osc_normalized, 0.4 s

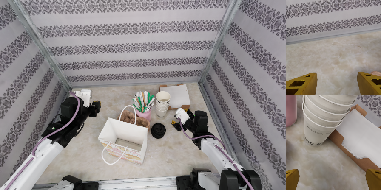R 336 -269 130, 80 31 -52, 54 -75 38, 78. L 352 211 303, 90 -8 -44, -12 -99 -6, 49. Camera -65 -38 849, 63 -2 -77, -5 -100 -2

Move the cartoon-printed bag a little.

[-0.057, 0.059, 0.024, -0.156, 0.040, 0.223, -0.67, -0.179, -0.163, 0.039, 0.005, 0.145, -0.123, 0.10]
